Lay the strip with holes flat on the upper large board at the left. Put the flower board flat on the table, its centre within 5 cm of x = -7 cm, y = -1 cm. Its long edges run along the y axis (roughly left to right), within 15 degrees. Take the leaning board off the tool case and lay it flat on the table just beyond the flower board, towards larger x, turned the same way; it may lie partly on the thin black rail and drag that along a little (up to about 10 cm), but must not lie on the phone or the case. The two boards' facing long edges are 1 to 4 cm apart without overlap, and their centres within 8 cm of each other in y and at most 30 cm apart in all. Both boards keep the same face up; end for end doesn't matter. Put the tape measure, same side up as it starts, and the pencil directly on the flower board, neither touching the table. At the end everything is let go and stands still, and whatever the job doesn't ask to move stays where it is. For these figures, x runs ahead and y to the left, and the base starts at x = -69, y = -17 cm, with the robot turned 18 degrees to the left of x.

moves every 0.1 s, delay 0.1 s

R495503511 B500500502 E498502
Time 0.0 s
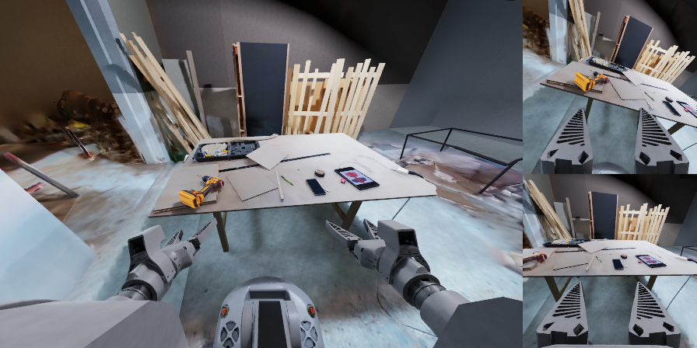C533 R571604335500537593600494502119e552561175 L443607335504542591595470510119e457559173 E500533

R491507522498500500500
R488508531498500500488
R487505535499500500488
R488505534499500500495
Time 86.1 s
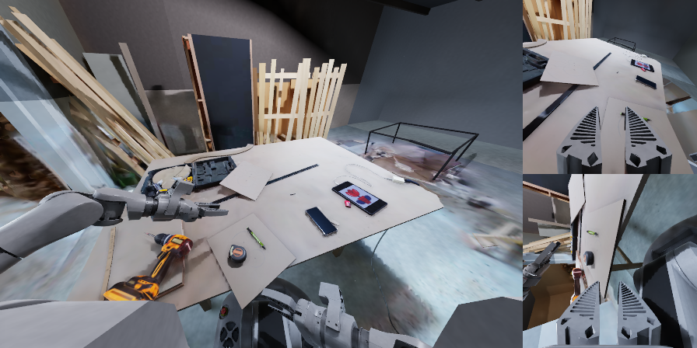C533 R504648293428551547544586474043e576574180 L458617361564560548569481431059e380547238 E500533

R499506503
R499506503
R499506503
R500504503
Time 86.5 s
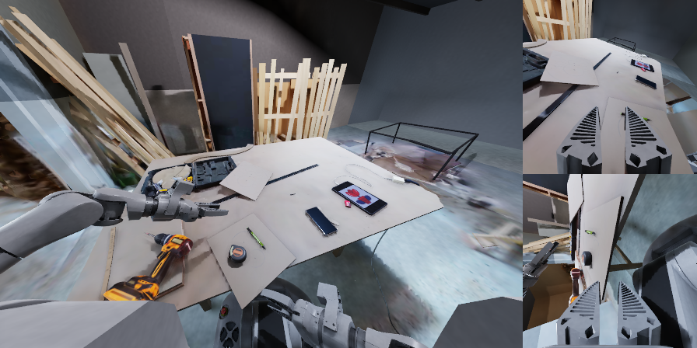C533 R503650294428551547544586474043e575575181 L458617361564560548569481431059e380547238 E500533

R500502502
R500501502
R500501502
R501501502
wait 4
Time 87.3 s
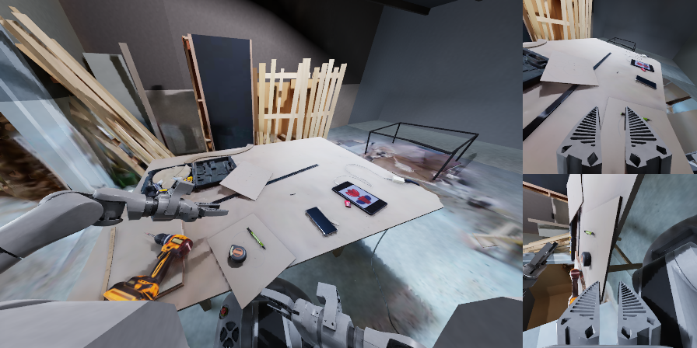C533 R503651295429551548544586474043e575576182 L458617361564560548569481431059e380547238 E500533

hold
R495501503
R490502506
R489503508
R490503509
R495502506
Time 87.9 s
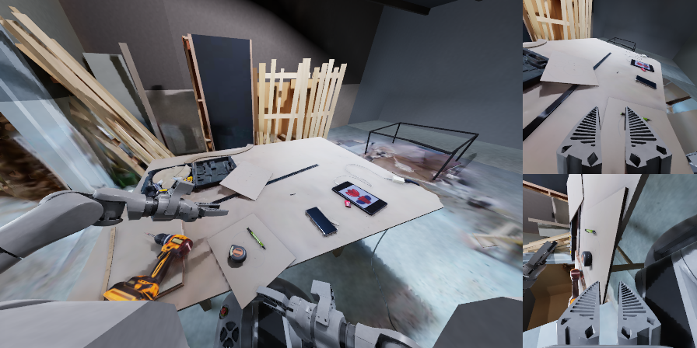C533 R499651297428551548544586474043e573578183 L458617361564560548569481431059e380547238 E500533

R495502505
R494503504
R494502505
R497502504
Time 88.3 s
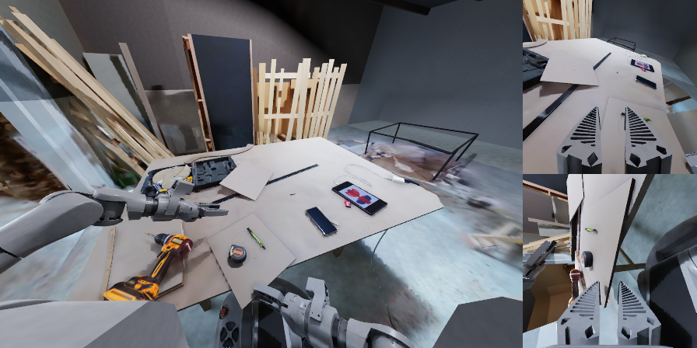C533 R496651299428551548544586474043e571580185 L458617361564560548569481431059e380547238 E500533

R497502503
R497502502
R497502503
R497503503
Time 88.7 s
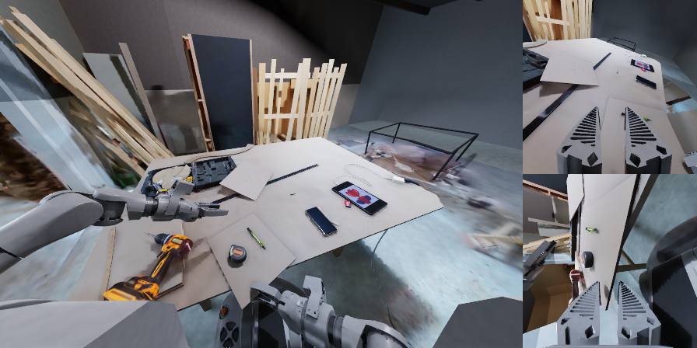C533 R495652300428551548544586474043e570581186 L458617361564560548569481431059e380547238 E500533

R496503503
R498502502
R500501501500500499460
R501501500500500499460
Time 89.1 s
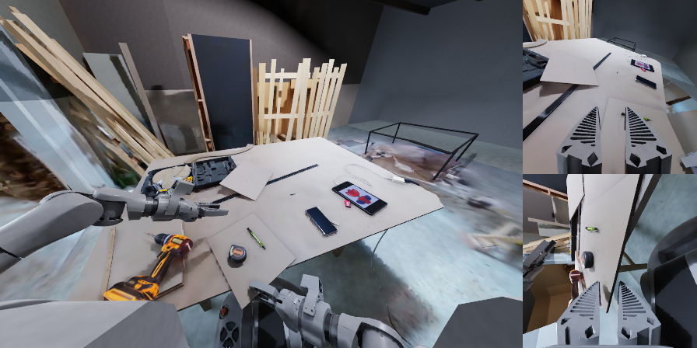C533 R493652301428551548544586474033e569581186 L458617361564560548569481431059e380547238 E500533

R500500500500500500477
R500501500500500500479
R501501500500500500479
R501501500500500500479
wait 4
R500494500498500498490
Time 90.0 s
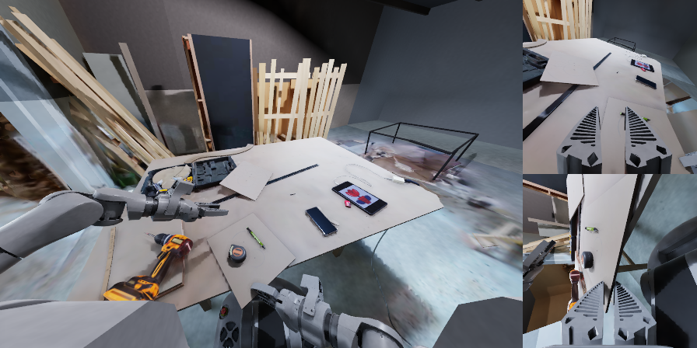C533 R493652301428551548544586474022e569582186 L458617361564560548569481431059e380547238 E500533

R500488500497500498490
R500484500496500497490
R499483500496500498490
R499483500496500498490
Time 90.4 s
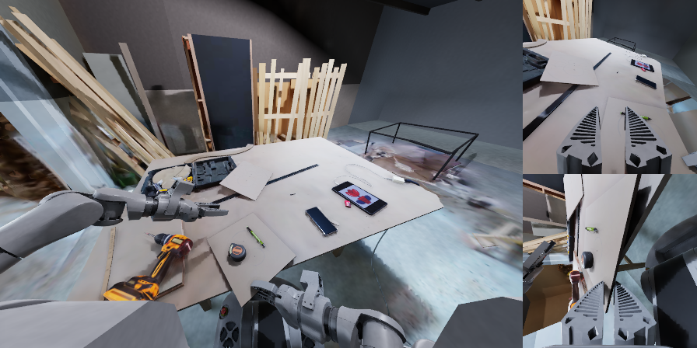C533 R493648301430555546547583471022e568582187 L458617361564560548569481431059e380547238 E500533

R499483501496500498490
R508488503498496499490
R518494504500492500490
R525499504500489499490
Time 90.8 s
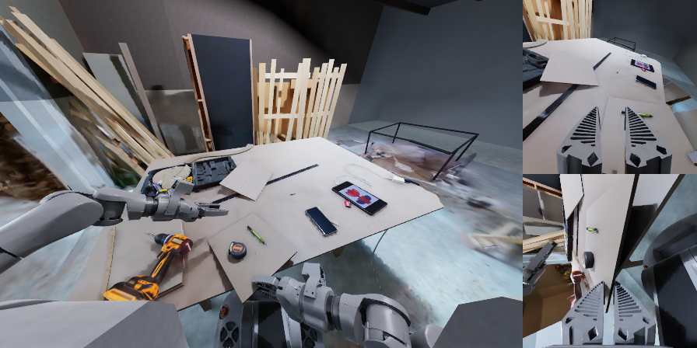C533 R496643302430558541549581468021e570584190 L458617361564560548569481431059e380547238 E500533

R527501504500488499490
R523503504500489499490
R519504503500491498490
R516504502500493498490
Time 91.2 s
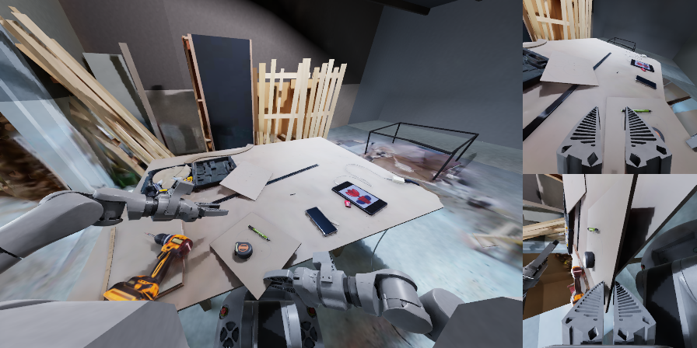C533 R505642304425558532552582475020e583590202 L458617361564560548569481431059e380547238 E500533

R515504501500493498490
R520504504500491499490
R525503507500489499490e543496540
R527503511500488498490e547492546
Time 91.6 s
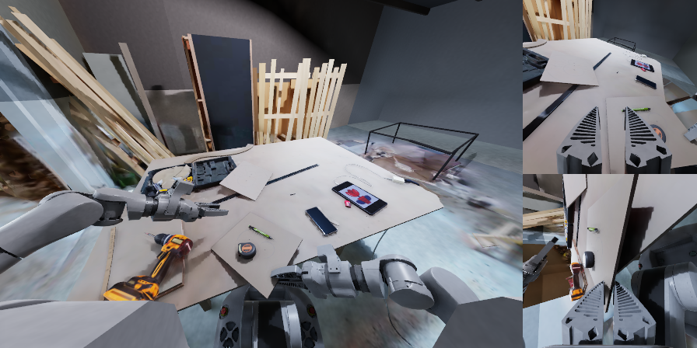C533 R511642306422557524554582481020e593591213 L458617361564560548569481431059e380547238 E500533

R527503512500487498490
R526503514501487498490
R525501516501488499490e530486552
R523500518500488499490e527483553
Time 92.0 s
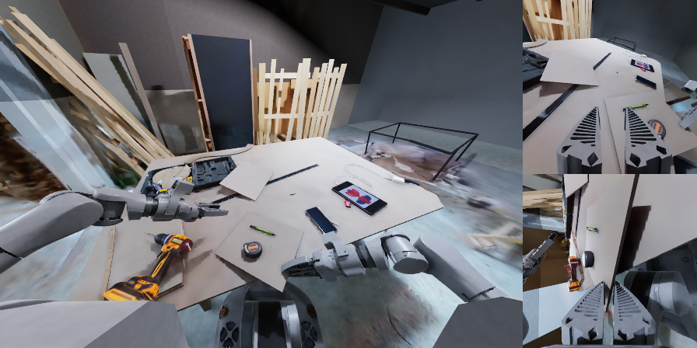C533 R520643311419558511557582490020e606589231 L458617361564560548569481431059e380547238 E500533

R525501520501488498490
R521501518502491498490
R513500514501494498490e509489531
R511500511500494498490e515481530
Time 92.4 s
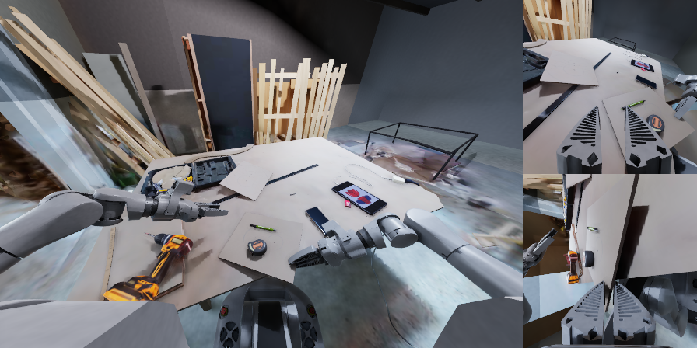C533 R527643317418558500558582498020e612585250 L458617361564560548569481431059e380547238 E500533

R514500514501493498490
R516500518502492498490
R514500518501493498490
R514498518501494498490
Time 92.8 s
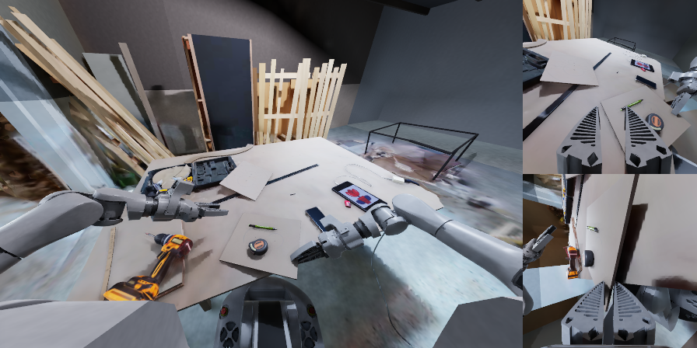C533 R529643321419557492557582503019e616578262 L458617361564560548569481431059e380547238 E500533

R512499515502495498490
R510499513502496499490
R507500509501497499490
R506500508500497499490
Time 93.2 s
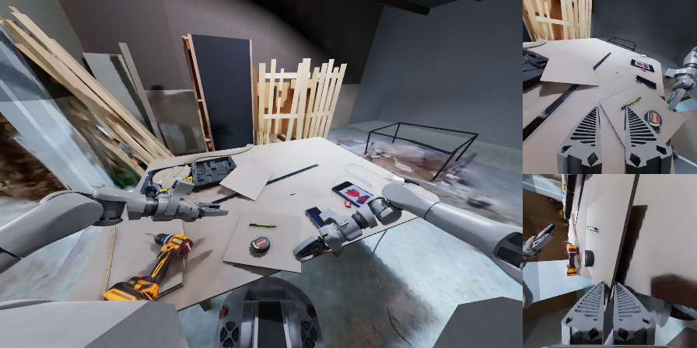C533 R532643325420558487557582507019e617573271 L458617361564560548569481431059e380547238 E500533

R506500507
R505500507501498499490
R504501505501497499490
R503502503e502489512
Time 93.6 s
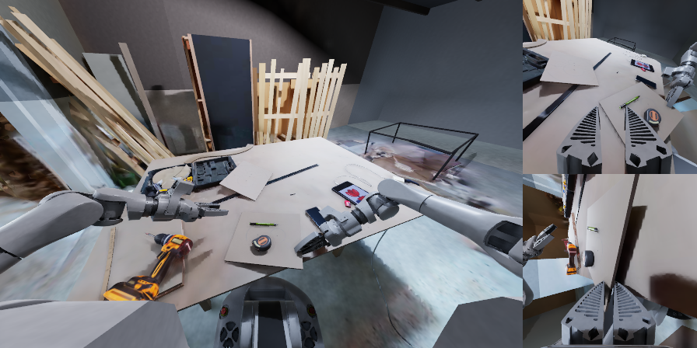C533 R534642328420558485557581509019e617571275 L458617361564560548569481431059e380547238 E500533

R502501503e503490508
R503498505
R501499502
hold
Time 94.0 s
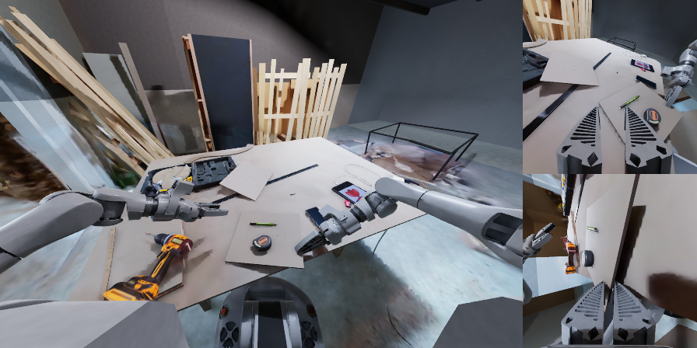C533 R535643328421559483558581510019e617569278 L458617361564560548569481431059e380547238 E500533

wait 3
R501504501500498502490
R502507502500496504490
R502506503501496504490
R501505505501496504490e496495512
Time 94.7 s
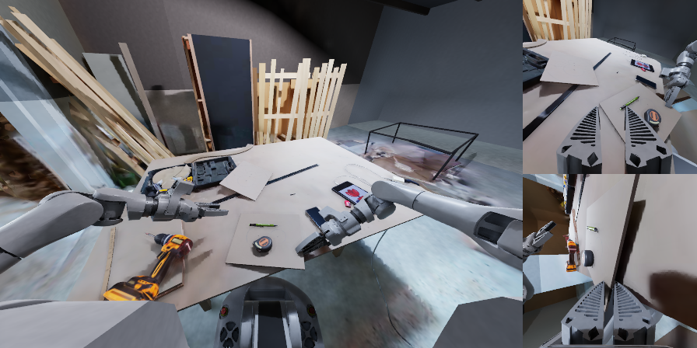C533 R536645328419556481555583512019e616569280 L458617361564560548569481431059e380547238 E500533

R502505505501496505490e495494514
R504503511503496504490
R502500509502498503514
R499499505501500501506
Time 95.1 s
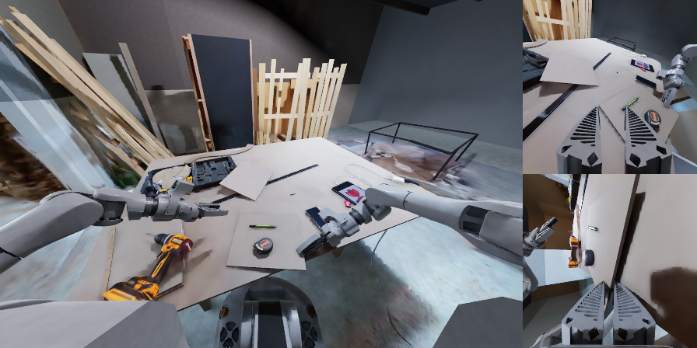C533 R537647329417552477549586516019e614568284 L458617361564560548569481431059e380547238 E500533

R499498502500500500505
R499498501
R499498500
R499498500
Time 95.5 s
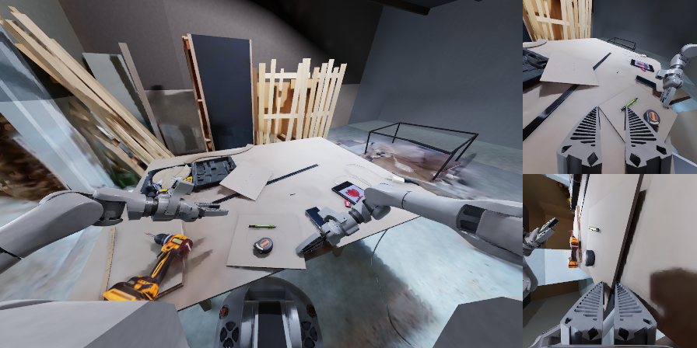C533 R537648330418552478549585517023e613568284 L458617361564560548569481431059e380547238 E500533

R503498501
R507498502
R509497503
R509497505
R509497505
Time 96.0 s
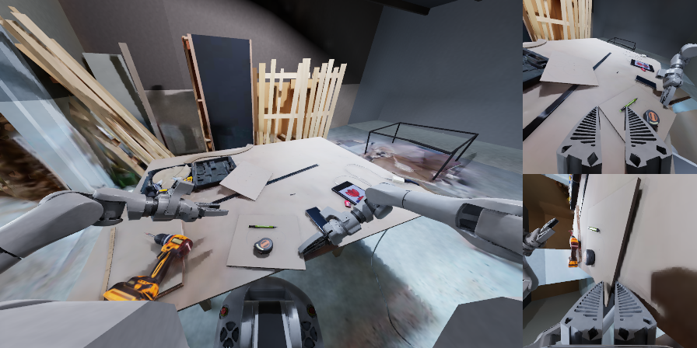C533 R540647330418552477549585516024e613567285 L458617361564560548569481431059e380547238 E500533

R507498504e504490504
R505498503e504490504
R505496508
R504497505
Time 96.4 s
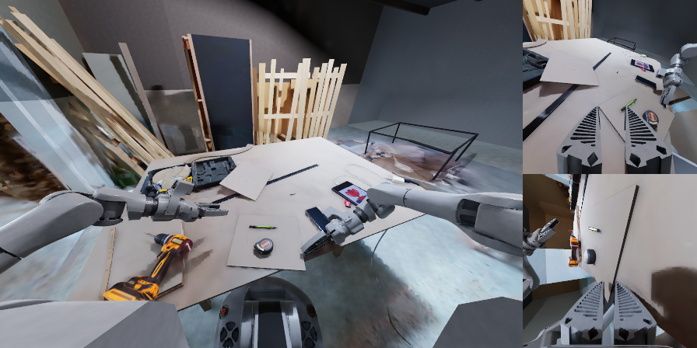C533 R542647331418552477549586516023e614565287 L458617361564560548569481431059e380547238 E500533

R505499502
R507500502
R506499502
R502499501e502494502
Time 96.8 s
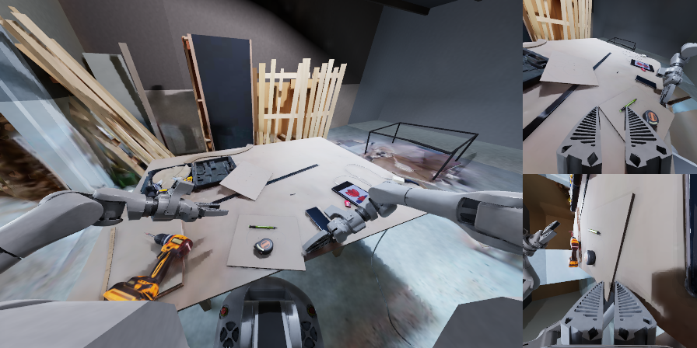C533 R544647332417552477549586516023e614564287 L458617361564560548569481431059e380547238 E500533

Re502494502
R500497506
R501498504
hold
